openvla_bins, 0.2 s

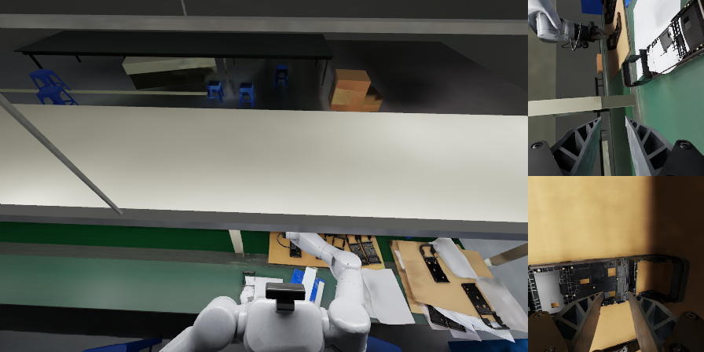R 198 417 1316, 12 41 90, 11 -91 40, 24. L -216 663 1017, 43 -53 73, -10 78 62, 24. Camera 1340, 0 -65 -76

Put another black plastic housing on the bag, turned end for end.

137 123 136 129 139 124 77 128 128 128 128 128 128 75
